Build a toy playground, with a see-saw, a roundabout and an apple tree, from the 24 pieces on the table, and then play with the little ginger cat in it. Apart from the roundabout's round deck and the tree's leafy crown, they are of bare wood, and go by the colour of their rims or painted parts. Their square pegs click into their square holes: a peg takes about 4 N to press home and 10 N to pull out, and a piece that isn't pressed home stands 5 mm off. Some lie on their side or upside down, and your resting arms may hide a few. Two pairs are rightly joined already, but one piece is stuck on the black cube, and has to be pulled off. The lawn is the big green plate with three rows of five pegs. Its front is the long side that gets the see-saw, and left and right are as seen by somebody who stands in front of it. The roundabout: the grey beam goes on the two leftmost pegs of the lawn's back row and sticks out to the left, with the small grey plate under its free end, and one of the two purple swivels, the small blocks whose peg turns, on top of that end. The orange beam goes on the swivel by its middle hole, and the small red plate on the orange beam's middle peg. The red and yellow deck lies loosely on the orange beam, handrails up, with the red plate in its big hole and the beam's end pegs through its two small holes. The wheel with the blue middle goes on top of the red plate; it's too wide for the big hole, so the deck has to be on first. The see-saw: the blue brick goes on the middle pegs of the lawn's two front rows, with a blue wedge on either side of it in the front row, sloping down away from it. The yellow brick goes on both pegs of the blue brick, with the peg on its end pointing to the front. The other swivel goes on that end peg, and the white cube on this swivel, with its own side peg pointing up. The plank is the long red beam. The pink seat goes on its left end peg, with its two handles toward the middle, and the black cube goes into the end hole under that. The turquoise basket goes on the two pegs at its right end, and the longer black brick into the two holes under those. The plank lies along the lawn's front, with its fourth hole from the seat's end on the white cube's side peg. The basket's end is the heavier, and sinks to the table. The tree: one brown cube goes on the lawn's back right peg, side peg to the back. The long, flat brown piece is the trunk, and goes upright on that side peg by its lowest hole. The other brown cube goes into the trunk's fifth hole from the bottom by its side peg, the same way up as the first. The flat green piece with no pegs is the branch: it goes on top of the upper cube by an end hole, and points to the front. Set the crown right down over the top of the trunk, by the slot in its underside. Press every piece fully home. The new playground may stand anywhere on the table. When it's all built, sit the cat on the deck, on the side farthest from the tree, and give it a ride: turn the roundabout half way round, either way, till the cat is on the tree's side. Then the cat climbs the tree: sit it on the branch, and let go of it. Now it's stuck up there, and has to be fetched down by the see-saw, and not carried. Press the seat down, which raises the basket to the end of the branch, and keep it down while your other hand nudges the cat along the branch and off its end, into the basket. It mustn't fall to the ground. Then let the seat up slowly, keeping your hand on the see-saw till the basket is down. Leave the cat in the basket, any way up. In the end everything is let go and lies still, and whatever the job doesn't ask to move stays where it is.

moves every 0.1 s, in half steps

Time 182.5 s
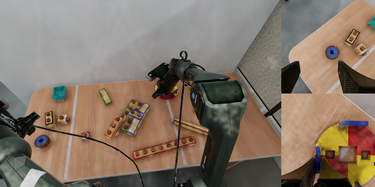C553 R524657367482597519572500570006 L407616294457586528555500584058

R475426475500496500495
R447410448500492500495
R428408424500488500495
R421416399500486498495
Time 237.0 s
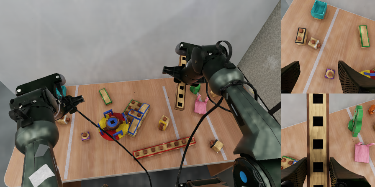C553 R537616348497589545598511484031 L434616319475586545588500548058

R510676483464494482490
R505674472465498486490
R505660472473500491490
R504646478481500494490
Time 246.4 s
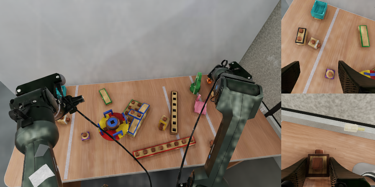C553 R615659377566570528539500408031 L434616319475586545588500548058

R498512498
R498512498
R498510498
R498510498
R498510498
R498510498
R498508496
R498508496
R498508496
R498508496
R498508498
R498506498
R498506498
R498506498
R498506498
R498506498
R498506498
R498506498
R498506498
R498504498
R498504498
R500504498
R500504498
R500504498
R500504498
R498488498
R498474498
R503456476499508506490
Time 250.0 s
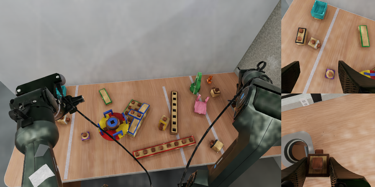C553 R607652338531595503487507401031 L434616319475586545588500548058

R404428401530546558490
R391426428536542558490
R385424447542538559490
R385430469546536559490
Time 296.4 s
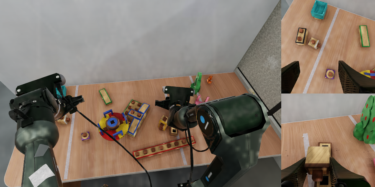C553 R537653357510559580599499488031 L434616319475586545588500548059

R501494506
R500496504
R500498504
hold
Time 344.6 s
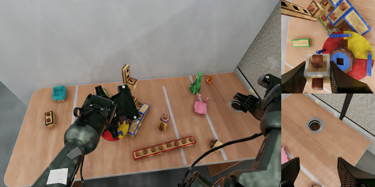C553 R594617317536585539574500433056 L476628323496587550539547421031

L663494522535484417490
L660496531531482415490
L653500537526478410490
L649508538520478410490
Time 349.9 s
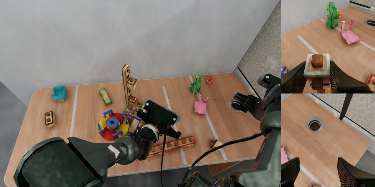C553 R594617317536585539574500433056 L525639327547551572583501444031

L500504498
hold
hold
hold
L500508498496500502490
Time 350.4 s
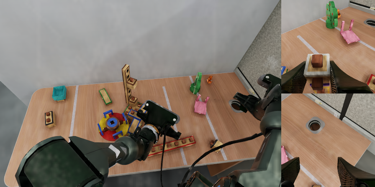C553 R594617317536585539574500433056 L525639327548551572583501444031

L498514496
L498518496
L497524494494500503490
L495530491494500503490
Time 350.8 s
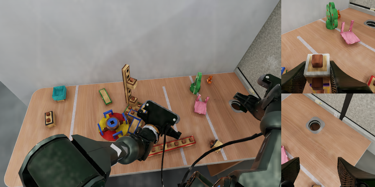C553 R594617317536585539574500433056 L526639328548550572583501444031

L493534489491500505490
L491538489489500505490
L489544487487498507490
L490542485487498507490
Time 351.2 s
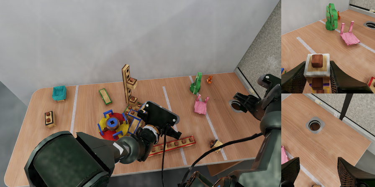C553 R594617317536585539574500433056 L526639328549548573583500444031

L490540483487500509490
L492540485487500509490
L491542487485500510490
L491540489485500510490
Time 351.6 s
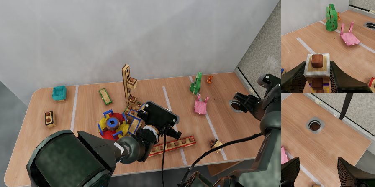C553 R594617317536585539574500433056 L526639328549547573583501444031

L493540489485500510490
L489540489485500510490
L487540487485500508490
L488540483485500508490
L488542479485500510490
L488540481485500510490
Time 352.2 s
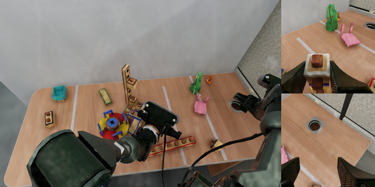C553 R594617317536585539574500433056 L526639328549547573583500445031

L488540483485500510490
L489530487489500509490
L491520489491500507490
L493512491493500505490
L495502493496500504490
L495504493
L495508493496500504490
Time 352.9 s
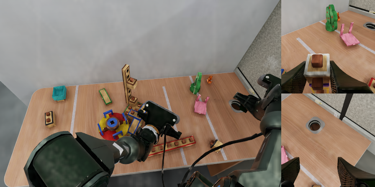C553 R594617317536585539574500433056 L526639328549547573583500444031

L496508496
L496508496
L496508496
L496508496
L496508496
L496508496
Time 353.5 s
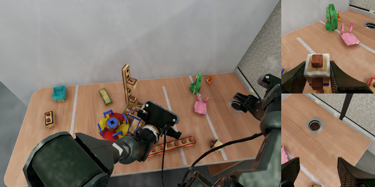C553 R594617317536585539574500433056 L526639328549548573583500444031

L496506498
L498506498
L498506498
L498506498
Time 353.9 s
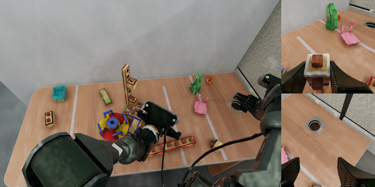C553 R594617317536585539574500433056 L526639328548549573583500444031

L498504498
L498504500
L498504500
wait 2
L498510498498500502490
L498516496496500504490
L497522494493500505490
L497530494491500507490
L495532491489498507490
L497534492489498507490
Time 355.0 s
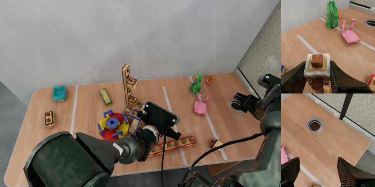C553 R594617317536585539574500433056 L525640328548550572583500445031

L497532490491500507490
L497530488491500505490
L499528492491500505490
L500530496491500505490
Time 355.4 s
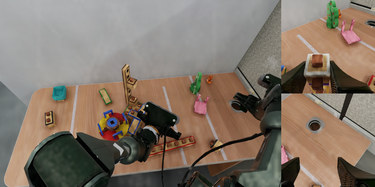C553 R594617317536585539574500433056 L525640328547550573584500445031

L500530498491502507490
L500528500493502507490
L496526496493502505490
L493530491491502507490
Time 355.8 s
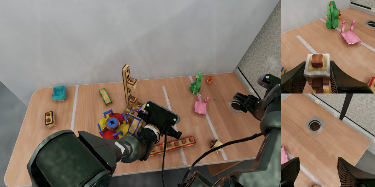C553 R594617317536585539574500433056 L526640328547549573584500445031

L492530485491502507490
L490532481491500507490
L492532483491500507490
L493530487491500507490
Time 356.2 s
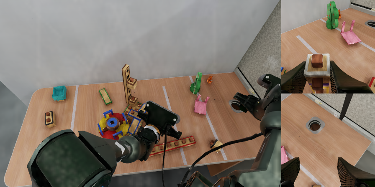C553 R594617317536585539574500433056 L526640328547549573584500445031

L495520491493500505490
L497514494496500504490
L496504496498502502490
L498496498502500500490
L500498498
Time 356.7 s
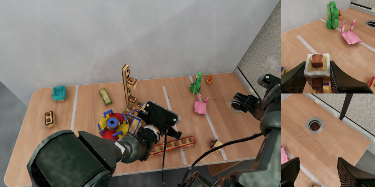C553 R594617317536585539574500433056 L526640328547549573584500446031

hold
hold
hold
L498502498500502500520
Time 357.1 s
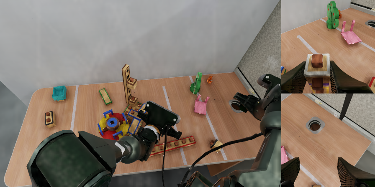C553 R594617317536585539574500433056 L526640328547549573584500446032

L498502498500502500520
L498502498500502500517
L505486507
L509480511507500495500
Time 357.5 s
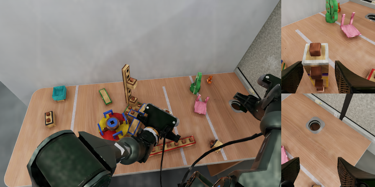C553 R594617317536585539574500433056 L525643326547553571583501444048

L507480513507498495500
L507482513507498495500
L500478500504498496500
L491478487
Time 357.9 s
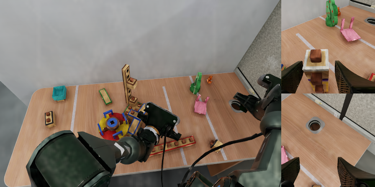C553 R594617317536585539574500433056 L526640327547550572583501445048

L475480469
L463490452500498502500
L460526445497500506505
L461556448497504506505
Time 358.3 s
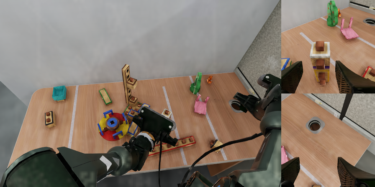C553 R594617317536585539574500433056 L520640321546550573584502446050

L476564465496506502500
L492560477496508500500
L506542497498506498500
L511528507
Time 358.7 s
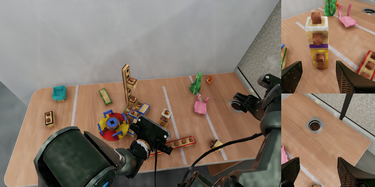C553 R594617317536585539574500433056 L519648318549551571582501442051

L507516511
L507510511
L505504507
L502504502
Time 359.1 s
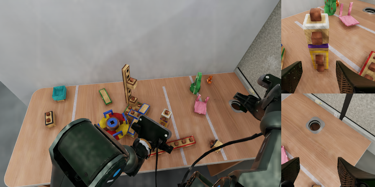C553 R594617317536585539574500433056 L520650320549551571582501443051

hold
hold
hold
hold
L505510509498498500500
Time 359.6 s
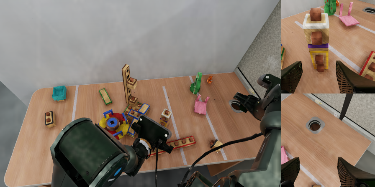C553 R594617317536585539574500433056 L520650320549551571582501443051

L512516519
L521520532
L526522541
L526520539
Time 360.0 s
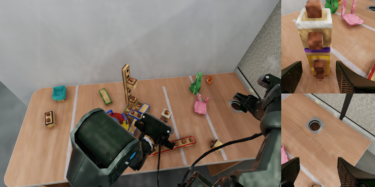C553 R594617317536585539574500433056 L523654325548552571582500443051

L525518533
L518514522
L512510515
L505504509500500500460
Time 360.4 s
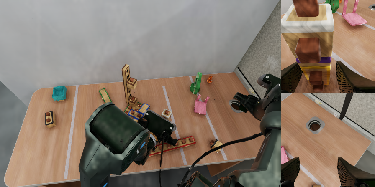C553 R594617317536585539574500433056 L526657328548552571582500443045

L504500504500500500460
L502500502500500500462
L500500500500500500470
L502500502500500500470
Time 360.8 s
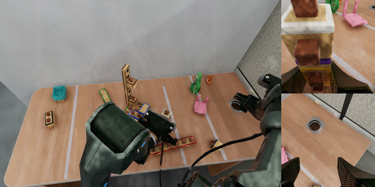C553 R594617317536585539574500433056 L526657329549551571582500443031

L502500502500500500470
hold
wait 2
L500484500
L500468500
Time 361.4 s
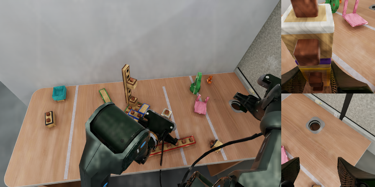C553 R594617317536585539574500433056 L526656329548552570582500443031

L514462502498512514490
L528462503499522528490
L536474502499540548490
L536486500499552562490
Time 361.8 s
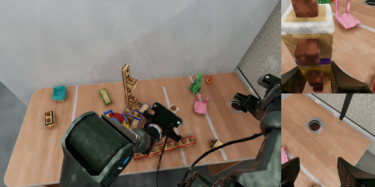C553 R594617317536585539574500433056 L531651330548561563573511433031

L524488499500558572490
L508484499504560575490
L486470500504558577490
L470460503504556577490
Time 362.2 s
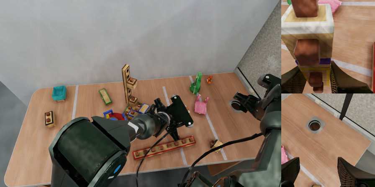C553 R594617317536585539574500433056 L533649330539579548538534414031

L449450507503552579490
L435442507503550581490
L417436505499544582490
L403432504497540586490
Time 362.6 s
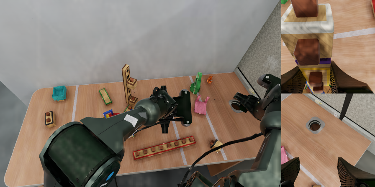C553 R594617317536585539574500433056 L523640332514590540495541409031

L389436502490536587490
L381442499486530589490
L392486498479524582490
L403530500476518576490
